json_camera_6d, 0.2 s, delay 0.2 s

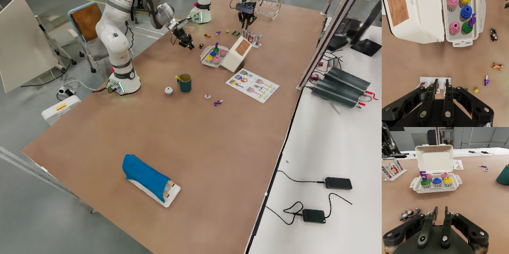R 6 -604 1440, 67 71 20, -57 67 -47, 25. L 396 -736 1397, -1 57 82, -81 -48 33, 25. Camera 858, -3 -59 -81
{"right": {"position": [0.006, -0.604, 1.440], "rotation": [0.469, -0.206, -0.859, -0.572, 0.670, -0.474], "gripper": 0.025}, "left": {"position": [0.396, -0.736, 1.397], "rotation": [-0.583, 0.667, -0.464, -0.812, -0.483, 0.328], "gripper": 0.025}}

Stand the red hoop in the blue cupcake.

{"right": {"position": [0.006, -0.604, 1.440], "rotation": [0.468, -0.208, -0.859, -0.573, 0.669, -0.474], "gripper": 0.025}, "left": {"position": [0.444, -0.752, 1.416], "rotation": [-0.608, 0.650, -0.457, -0.794, -0.486, 0.366], "gripper": 0.024}}
